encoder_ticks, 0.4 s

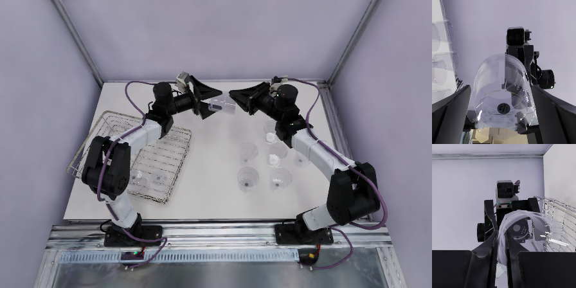R joints 19 84 60 18 -24 87, 394 -56 326, 72 69 -8, -6 -6 -100, 9. L joints -21 102 67 33 46 -88, 395 -2 291, 40 -91 -1, -1 -2 100, 75. Camera -177 5 960, 51 0 -86, -1 -100 -1
2268,3002,2734,2250,1778,3041,9,1812,3207,2814,2428,2566,1042,75

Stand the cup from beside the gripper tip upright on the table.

2273,3002,2731,2262,1777,3037,0,1813,3205,2813,2413,2570,1042,39
